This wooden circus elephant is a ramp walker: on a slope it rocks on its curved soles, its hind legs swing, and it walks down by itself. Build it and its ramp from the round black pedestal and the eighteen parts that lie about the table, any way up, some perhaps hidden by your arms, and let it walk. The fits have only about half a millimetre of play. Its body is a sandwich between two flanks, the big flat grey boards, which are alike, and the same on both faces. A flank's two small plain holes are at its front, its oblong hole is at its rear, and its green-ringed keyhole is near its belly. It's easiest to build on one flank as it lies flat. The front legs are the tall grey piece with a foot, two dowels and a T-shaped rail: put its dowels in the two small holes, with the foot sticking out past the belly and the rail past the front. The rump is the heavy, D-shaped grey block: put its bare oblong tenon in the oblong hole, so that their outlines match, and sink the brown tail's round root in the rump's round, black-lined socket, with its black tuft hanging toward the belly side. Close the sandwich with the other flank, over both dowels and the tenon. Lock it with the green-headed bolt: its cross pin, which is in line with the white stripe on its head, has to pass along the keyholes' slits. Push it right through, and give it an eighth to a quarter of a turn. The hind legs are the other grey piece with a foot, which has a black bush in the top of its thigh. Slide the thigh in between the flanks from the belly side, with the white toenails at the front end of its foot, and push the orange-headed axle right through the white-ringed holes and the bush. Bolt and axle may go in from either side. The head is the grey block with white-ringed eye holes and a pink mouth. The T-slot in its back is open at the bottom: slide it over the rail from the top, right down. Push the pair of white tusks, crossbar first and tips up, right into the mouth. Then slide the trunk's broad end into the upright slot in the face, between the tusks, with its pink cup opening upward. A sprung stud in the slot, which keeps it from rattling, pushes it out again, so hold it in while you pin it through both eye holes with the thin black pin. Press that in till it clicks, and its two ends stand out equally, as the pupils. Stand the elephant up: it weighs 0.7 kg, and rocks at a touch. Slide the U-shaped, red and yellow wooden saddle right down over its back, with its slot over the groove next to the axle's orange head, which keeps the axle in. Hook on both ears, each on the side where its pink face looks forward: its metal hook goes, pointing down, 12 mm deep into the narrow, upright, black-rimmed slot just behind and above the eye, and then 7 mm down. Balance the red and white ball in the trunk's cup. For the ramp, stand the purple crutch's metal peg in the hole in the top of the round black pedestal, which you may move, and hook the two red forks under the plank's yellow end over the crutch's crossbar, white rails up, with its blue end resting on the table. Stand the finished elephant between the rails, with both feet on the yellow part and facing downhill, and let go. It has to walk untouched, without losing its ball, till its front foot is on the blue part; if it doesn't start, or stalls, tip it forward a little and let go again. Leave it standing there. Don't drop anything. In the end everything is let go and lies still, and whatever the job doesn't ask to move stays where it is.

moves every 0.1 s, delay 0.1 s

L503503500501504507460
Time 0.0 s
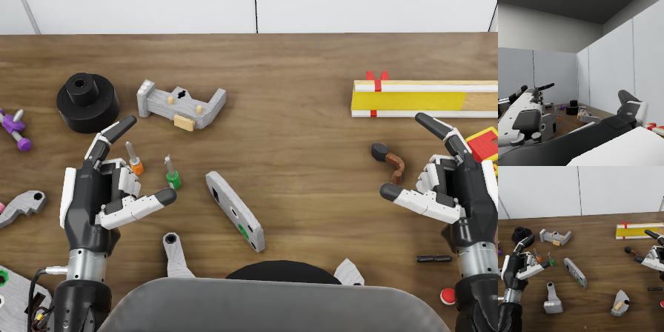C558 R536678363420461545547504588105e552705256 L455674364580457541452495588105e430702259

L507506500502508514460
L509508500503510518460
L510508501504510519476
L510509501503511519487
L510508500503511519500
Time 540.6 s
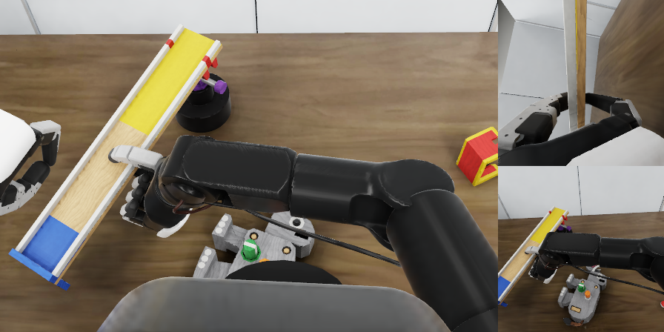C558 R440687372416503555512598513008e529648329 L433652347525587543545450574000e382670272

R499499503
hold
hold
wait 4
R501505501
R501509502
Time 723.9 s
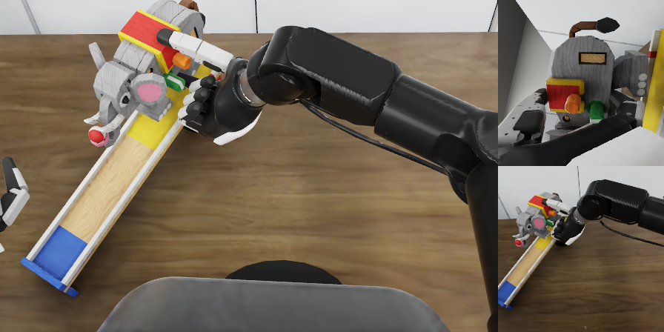C558 R463664395417488554497599516082e549637333 L416650348510519598599499490035e365641251

R501514499
R501515499
R501512498
R500512497
R499512497
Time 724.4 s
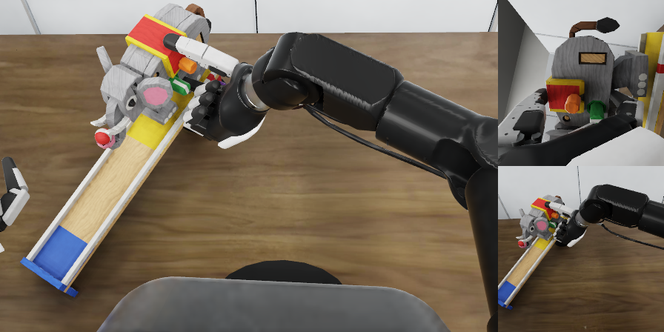C558 R464668395417488555497599516082e549639333 L416650348510519598599499490035e365641251

R499513497
R499513497
R500510497
R500507498
R500505498
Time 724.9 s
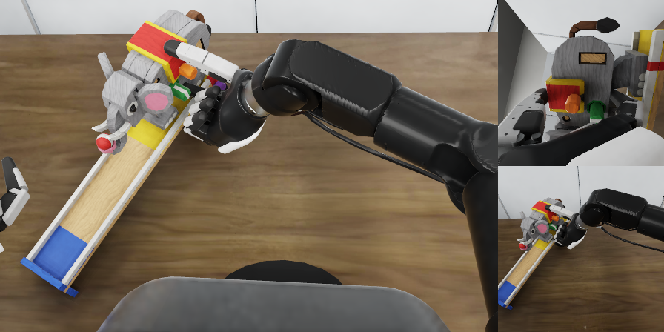C558 R464670395417489554497599516082e549641333 L416650348510519598599499490035e365641251

R499505498
R499505498
R499505498
R500504498
R500503498
R500503499
R500502499
R501502499
R501502500
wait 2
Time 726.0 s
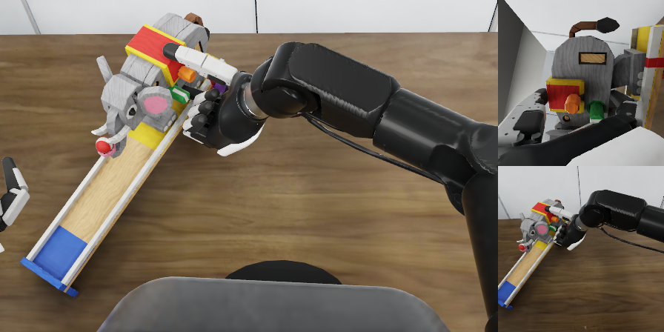C558 R463671395416489554497599515081e549641333 L416650348510519598599499490035e365641251

hold
R501501500499501499528
R500501500499501499528
R501501500500500499515
R502504500499500499505
R502504500
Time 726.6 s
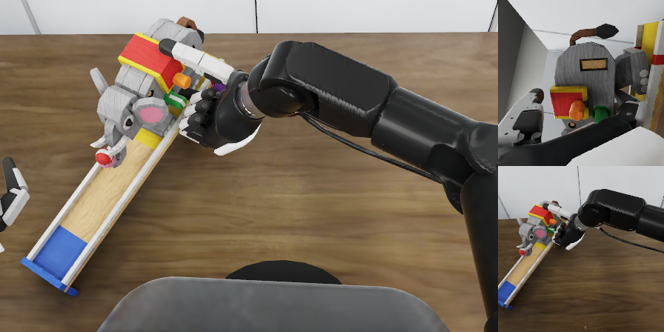C558 R462670394416488553496599516095e548641333 L416650348510519598599499490035e365641251

R502504500
R501503500
R511504493
R519505489
R519505490
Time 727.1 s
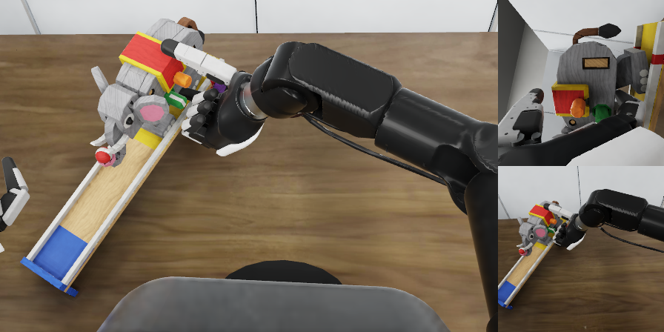C558 R465670393416488554496599516095e551641332 L416650348510519598599499490035e365641251

R516505491
R514504491
R512504490
R511504492
R509504494
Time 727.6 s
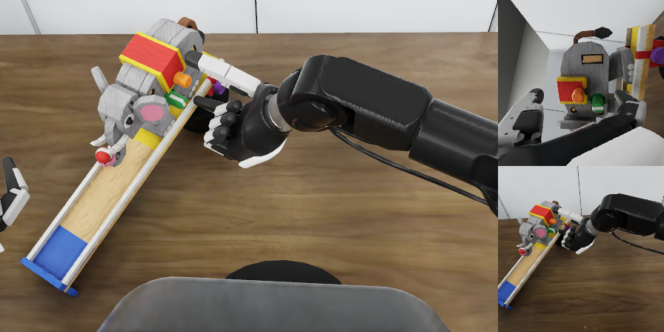C558 R471671389416488554496599515096e559643331 L416650348510519598599499490035e365641251

R508503494
R508503495
R508503495
R507503495
R505503497
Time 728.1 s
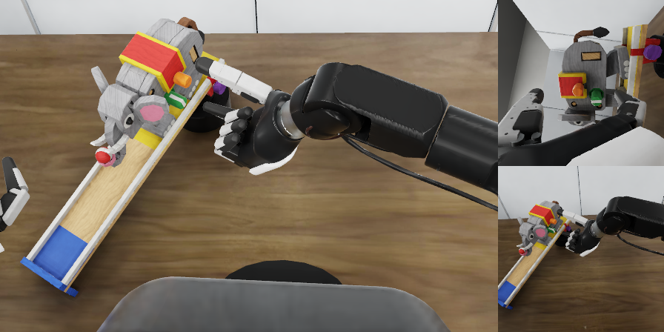C558 R474671387416488554496599515096e563644330 L416650348510519598599499490035e365641251

R503502498
R501502499
hold
hold
hold
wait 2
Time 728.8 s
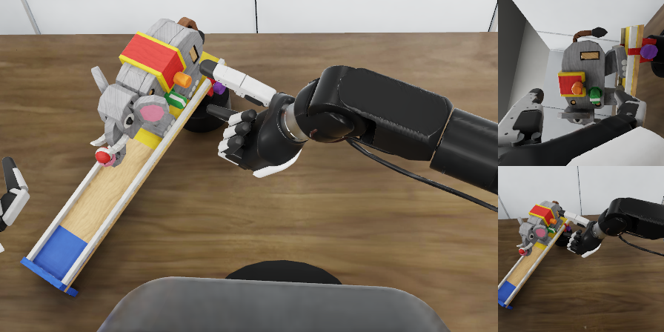C558 R475672386416489554496599515096e564644330 L416650348510519598599499490035e365641251

hold
hold
L507497510494496496461
L515494520488492492461
L522492525487492491488
L524493525488493491500
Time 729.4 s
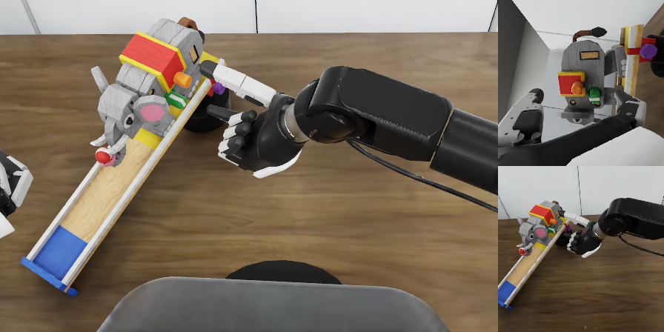C558 R475672386416489554496599515096e564644330 L418650353504530595600491499000e365641255

L524495526488492491500
L524496526487492491500e502492537
L525496526487493491500e503488539
L523496526488493492500
L523495527488492491500
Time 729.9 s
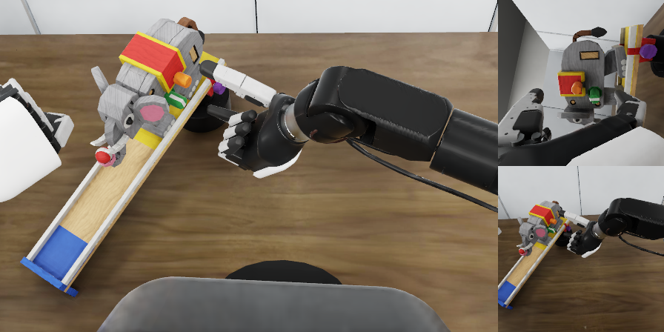C558 R475672386416489554496599515096e564644330 L428650366495554584595477521000e368640273

L525497526487492491500e511496543
L525497527487492491500e513493543
L523496528488492491500
L523497529488492491500
L523498528488491490500
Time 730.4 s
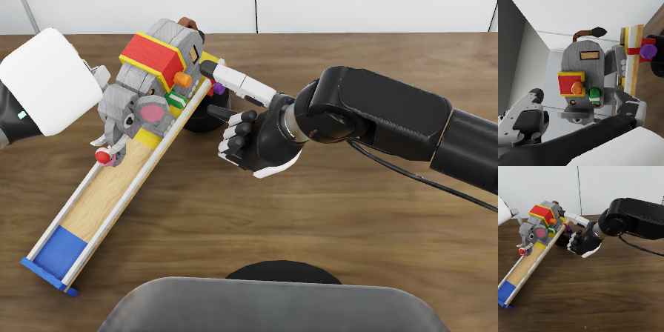C558 R475672386416489554496599515096e564644330 L437651376493573569587471539000e374640289

L523498529487491490500
L523499528487491490500e525496539
L523499529487491490500e526495538
L522500528487491490500
L523501528486491490500
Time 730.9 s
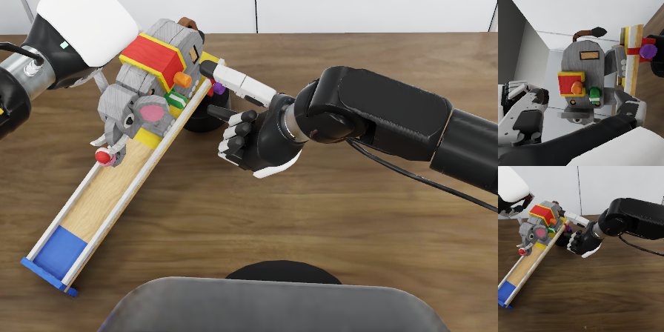C558 R475672386416489554496599515096e564644330 L447653390498589546573470561000e387640308

L523502528486491490500
L522502528486490490500
L522503528486490490500
L522504528486490490500
L523505527486491490500
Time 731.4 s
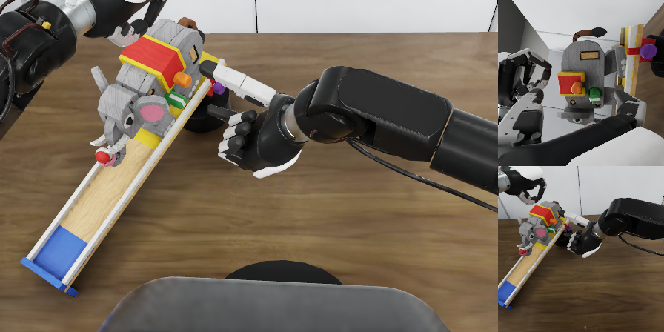C558 R475672386416489554496599515096e564644330 L457655402507597523557477579000e403639321

L523506527485491490500
L521506526486490490500
L514503517491493494500
L513503514492495495500
L512504514492495494500
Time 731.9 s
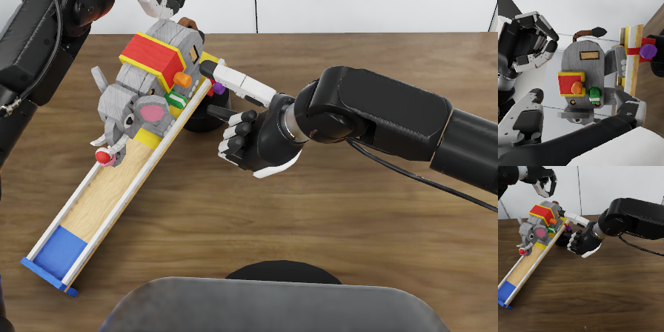C558 R475672386416489554496599515096e564644330 L465658412518598506544487589000e418635330

L511505514492495494500
L511503510494496495500
L506504504496498497500
L503504499
L500505497
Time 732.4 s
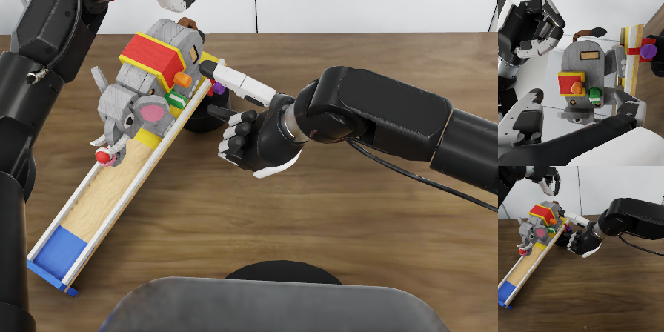C558 R475672386416489554496599515096e564644330 L468661415523597498538493592000e425633333

L499506497499499499500
L498507497
L498507496
L498505497
L498503499
